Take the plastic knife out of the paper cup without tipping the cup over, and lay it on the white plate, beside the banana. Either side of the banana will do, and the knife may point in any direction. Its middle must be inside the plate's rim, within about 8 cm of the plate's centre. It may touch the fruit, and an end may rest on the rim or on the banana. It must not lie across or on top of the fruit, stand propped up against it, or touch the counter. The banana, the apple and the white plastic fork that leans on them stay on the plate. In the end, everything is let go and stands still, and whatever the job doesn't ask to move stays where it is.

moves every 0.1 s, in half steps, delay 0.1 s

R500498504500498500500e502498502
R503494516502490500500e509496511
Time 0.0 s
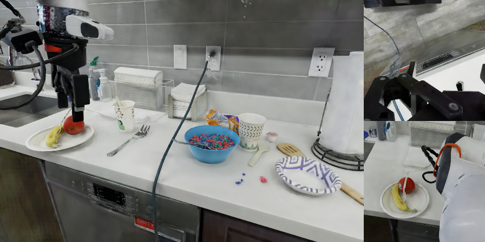C524 R436550361486599498431492572089e386455262

R508488534504480500500e518490525
R514482559506468500500e531484542
R522474587508456499500e544478563
R525472611510446499500e558474584
R529474632512436499500e567474602
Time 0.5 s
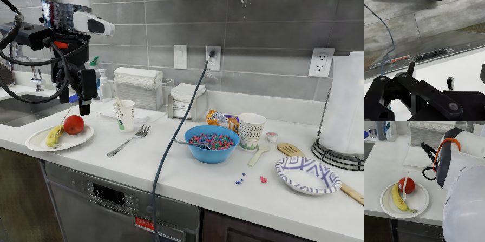C524 R437548367487599499420490560089e389454266

R530478648512428499500e574478617
R529482662514422499500e581484629
R526488675514416499500e583492637
R522496683516414499500e586502643
R521504687516412499500e584512647
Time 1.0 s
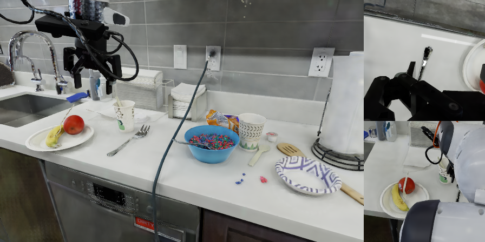C524 R440544392488599504402487516089e400451283

R517512687518412497500e580524649
R514518685518414497500e576534645
R512524680520416497500e569542640
R509526670520420495500e563550632
R509528658520426495500e556554623
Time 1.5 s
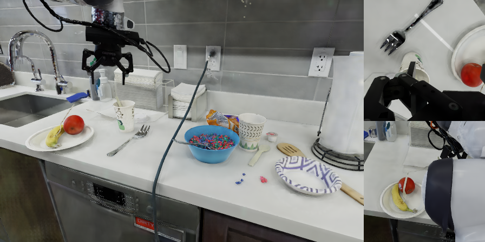C524 R440547423485599509408490462089e412454306

R508530644518434495500e550556611
R505528628516442495500e543556597
R505524610514450495500e534552584
R506518590512462495500e526544566
R508508566510472497500e519532547
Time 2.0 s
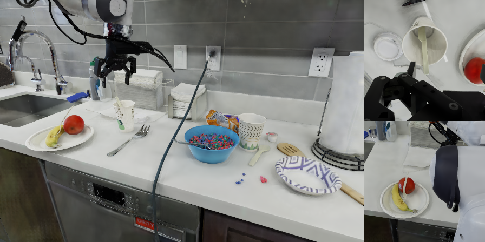C524 R439554444482598512429496430089e419462322

R509500545508484497500e512522529
R510494529506490498500
R509490521504494498500
R507490518504496498500
R507492516
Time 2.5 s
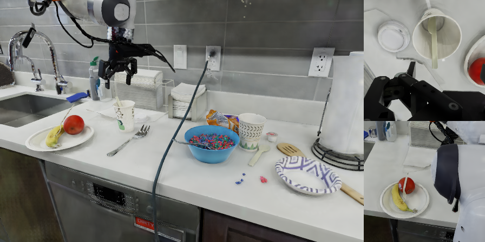C524 R439555449482597514434498425089e421465327

R505494514
R505498510
R502500506
hold
hold
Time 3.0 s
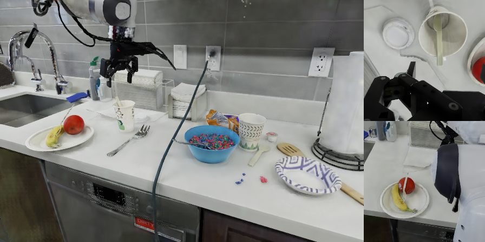C524 R440555451482597515435500424089e421466328

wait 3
R500500496
R500500496
R500500496
R500500496
R488514507509502511460
R479526515520504523460
R468548526528504534460
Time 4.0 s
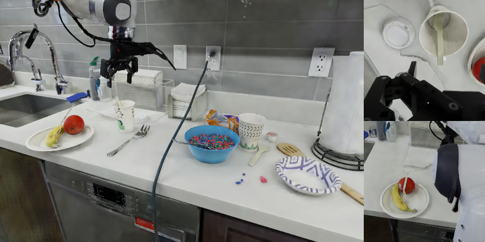C524 R440555452481597516435500424082e421466328

R466568528533506538460
R473570522526506530467
R479564515519506521477
R485546509513504513487
R486530507511504507500
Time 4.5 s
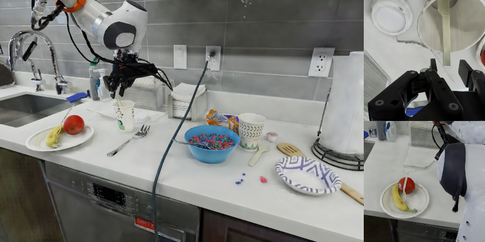C524 R434566457465589529434499425035e425468330

R492516503508504505500
R496510500506504504500
R500506498504504504467
R500504498504504504467
R500504498504504504470
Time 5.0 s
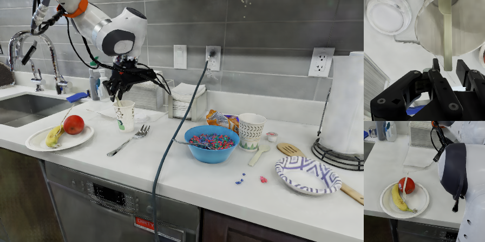C524 R433569458463588531434499425026e425469331

R500504498504504504480
R500504498504504504490
R502504496504502504491
R500486496502500502491
R500466494500500500491
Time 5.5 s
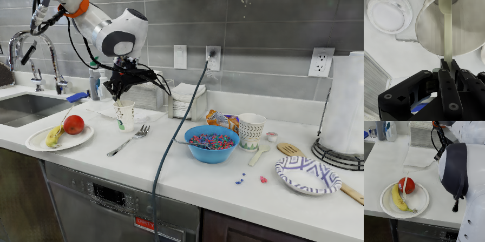C524 R433569458462587533433499426010e426469330

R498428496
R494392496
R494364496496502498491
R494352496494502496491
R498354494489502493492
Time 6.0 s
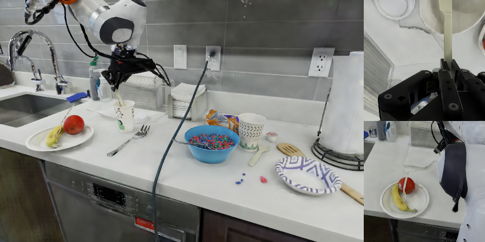C524 R432556459462586535433501425009e424466327

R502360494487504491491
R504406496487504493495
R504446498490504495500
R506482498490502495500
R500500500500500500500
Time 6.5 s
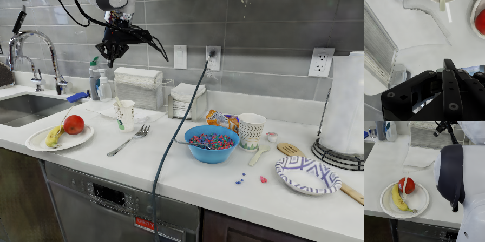C524 R431536459464587534433501426000e421463323

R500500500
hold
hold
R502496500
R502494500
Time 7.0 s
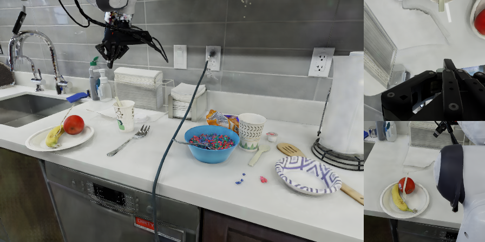C524 R431536459464587534433501426000e421463323

R502496500
R510524495496500496533
R515550489491500493533
R519570487489500491530
R517564491491500491521
R516560493491498489512
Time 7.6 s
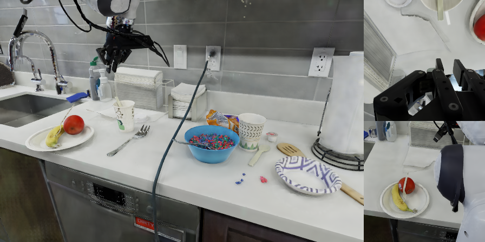C524 R432541457464588532433499426027e421463323

R516552493493498488500
R516546493493498488500
R516542493493498488500
R514536495493498490500
R514530495493500490500
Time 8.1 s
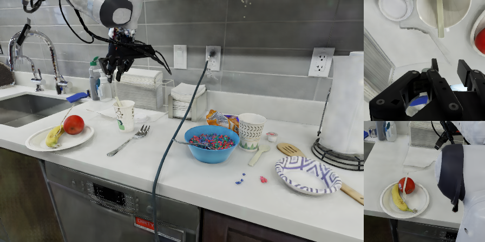C524 R434550456467590529433499426034e422464325

R512528497495500490500
R512528497495500490500
R512528497495500490500
R510526497493500492500
R510520497495500492500
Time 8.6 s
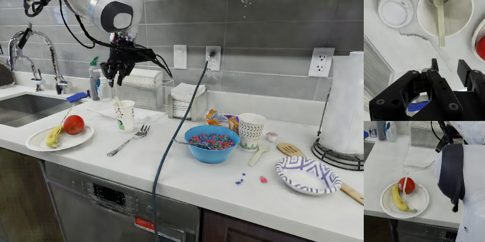C524 R435554455468591528433499426034e422465326

R508514499495500492500
R508510499495500492500
R506508500495500492500
R506508500496500494500
R506508500496500494500
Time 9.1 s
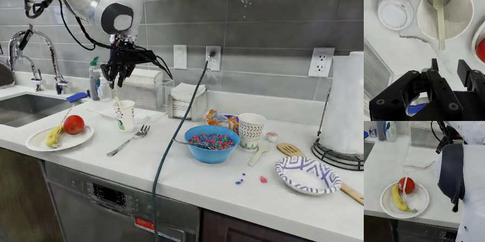C524 R435555455469591527433499426034e422465326

R506506502
R504504502
R502500504
R502498504
R500498506
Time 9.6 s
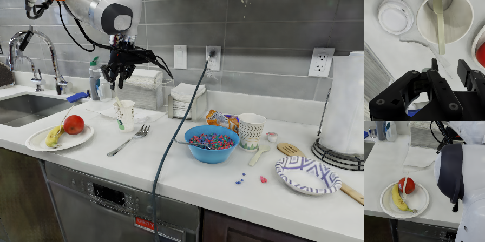C524 R436556454471592526433500426034e422465327

R500498506
R500498504
hold
hold
hold
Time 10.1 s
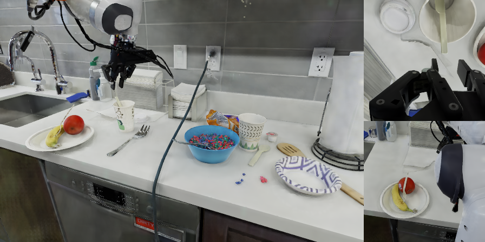C524 R436556455471592526433500426034e423466327

hold
R498500496
R492518499507494508500
R488534501513488515500
R488534503513490515500
R490540503513492513500
R490538505513494511500
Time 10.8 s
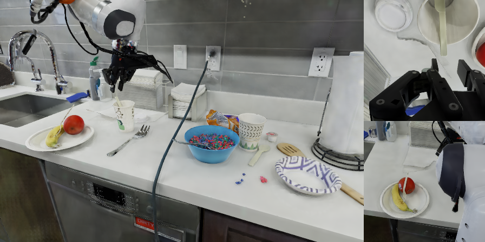C524 R435560456466590526436498423034e424467328

R486534505513496509500
R486528503511496509500
R490518501511498507500
R492514501510498505500
R492514501510500503500
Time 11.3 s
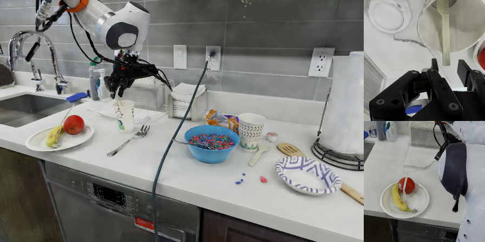C524 R434566457462589527438498422034e426469331

R492516501508500503500
R490516499508500505500
R492514499508500505500
R494512500508500503500
R494508498508500503467
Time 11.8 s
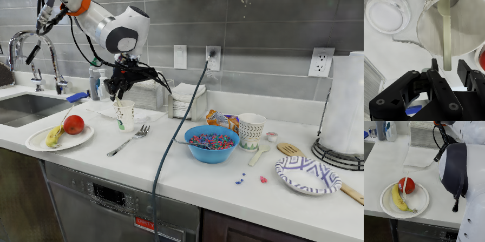C524 R433568457462588528438498421034e426470331

R494504498508500503467
R496502498508500503470
R496500498508500503480
R496500498508500503489
R498500494506500502491
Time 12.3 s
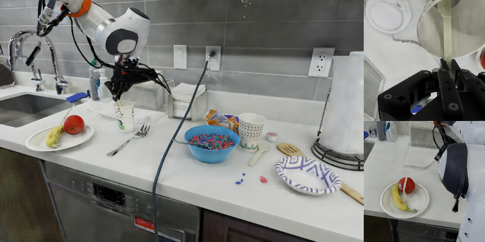C524 R433569458461587529438499421010e427470332

R497502492502500502491
R497500490500500500491
R497500490
R497500492
R498500494
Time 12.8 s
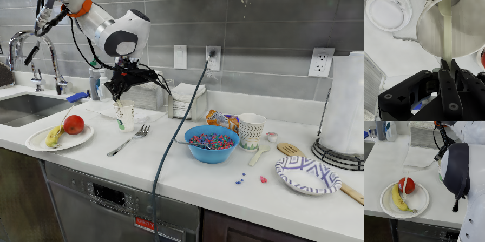C524 R433569457460587531438500421009e427470331

hold
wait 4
R500484500
R500468502
R500428502
R498392502
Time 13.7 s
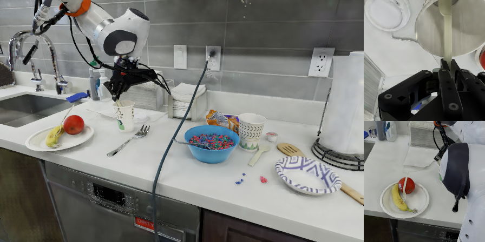C524 R432568457461587531439500421009e426469330

R498366504498502498492
R500354506496502496492
R502356506493504492492
R504362506491504491492
R507406508491504493492
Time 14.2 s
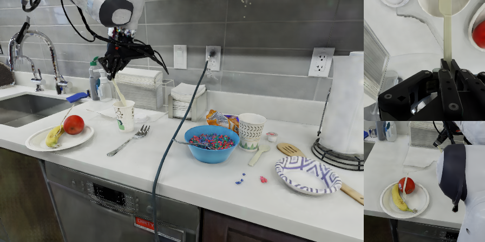C524 R431545457461587531438500422009e423464324

R509448509492502495492
R511482509494502494492
R513500509494500494492
R511502509494500494492
R509500509494500496492
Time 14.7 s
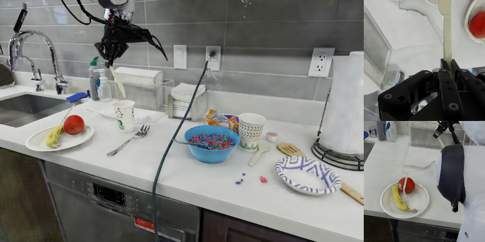C524 R431535456463588530437500422009e421463323

R507498514
R507496514
R505496510
R502496506
hold
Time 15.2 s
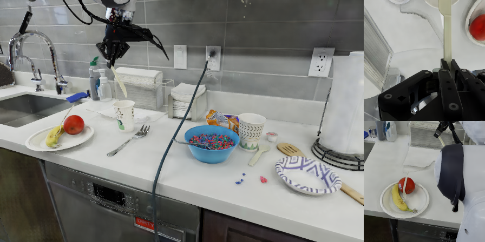C524 R432536458464589528437499422009e422464325

hold
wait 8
R494504496e496498496
R478510495494502498492e494500502
R451524493486502499492e489502509
R423538491478504497492e483508519
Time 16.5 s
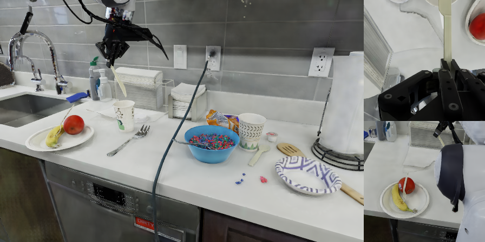C524 R430536458464589527437498422009e421465326

R397552491472506496492e478514530
R379562488466508494492e472518538
R367570483461510491492e469524544
R362574479459514485492e463528549
R362574475458516479492e457532553
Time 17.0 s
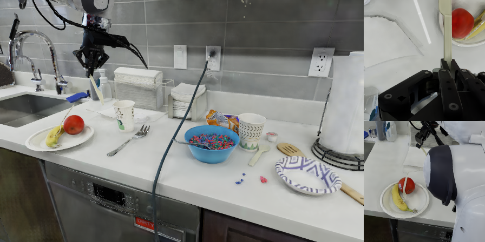C524 R408546454469595508433484427009e416466330

R362572471460518475492e453536553
R367568467462518468492e447538554
R375566464466520466492e445540550
R385560466472520464492e443540546
R400554467477520461492e443538542
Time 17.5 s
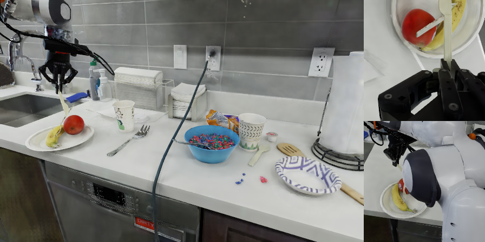C524 R381560444488598485422481440009e406471337

R412548470483520463492e446536536
R426540475490518465492e450534529
R441532480492516470492e456530525
R455524485494512476492e465526520
R474516494497508484492e477520516
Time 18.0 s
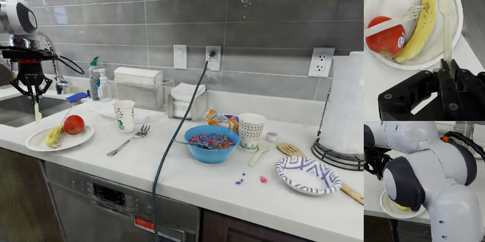C524 R364568437509597476413496450009e396476342

R488508503499504492492e489516513
R498504506
R501502508
R498502506
R498502506
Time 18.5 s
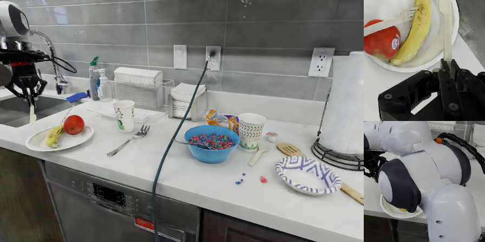C524 R362569436514596475412500452009e394477343

R498502504
R498502504
hold
hold
hold
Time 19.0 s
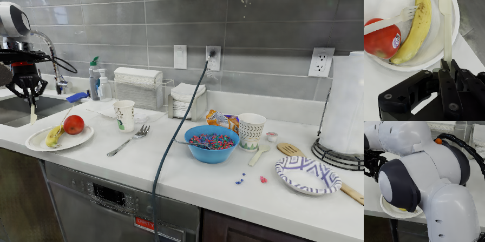C524 R362570437514596475412500453009e394478344

hold
hold
R500546502e501512512
R504630506e500536530
R504672506e501548538
R506646502e502538532
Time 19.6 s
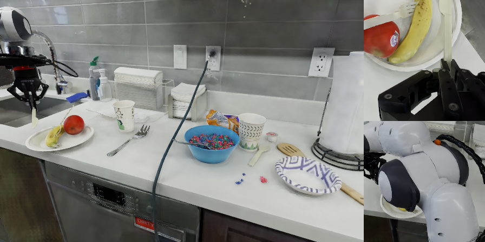C524 R362577437514596475412500452009e393480346

R506590498
R506530500
R504496502506502500492
R504492500506502500492
R506496498
